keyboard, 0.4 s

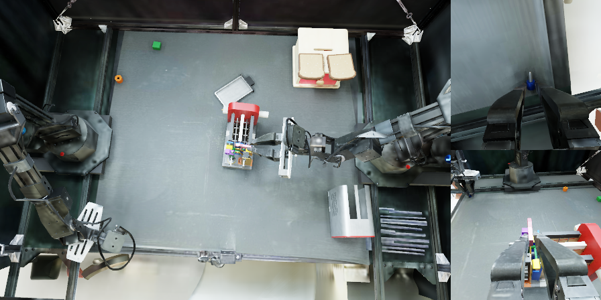R 61 861 241, -96 24 12, 13 0 99, 6. L -379 1022 27, 1 100 -3, -28 -2 -96, 10. Camera 1035, -1 97 26, 100 1 0

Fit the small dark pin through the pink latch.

R> x6 L> d4 r16 s6 x10
